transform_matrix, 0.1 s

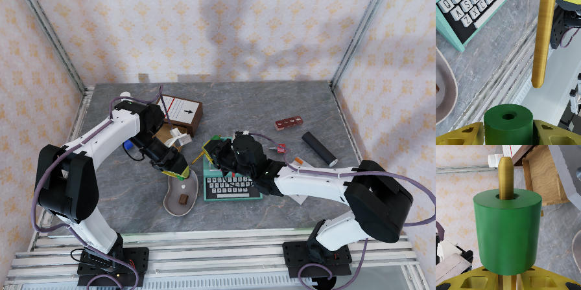R 284 23 183, 61 71 -34, -23 -25 -94, 9. L 204 96 174, -38 -64 -67, -38 -55 74, 28. Camera -161 14 866, 56 -3 -83, -4 -100 1
right matrix: 0.754 -0.234 0.614 0.284 -0.657 -0.254 0.710 0.023 -0.010 -0.939 -0.345 0.183; gripper: 0.009
left matrix: 0.841 -0.382 -0.382 0.204 -0.539 -0.551 -0.637 0.096 0.033 0.742 -0.670 0.174; gripper: 0.028

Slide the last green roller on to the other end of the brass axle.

right matrix: 0.755 -0.234 0.613 0.284 -0.656 -0.254 0.711 0.023 -0.010 -0.939 -0.345 0.183; gripper: 0.000
left matrix: 0.848 -0.399 -0.350 0.210 -0.521 -0.501 -0.691 0.086 0.100 0.768 -0.633 0.187; gripper: 0.017
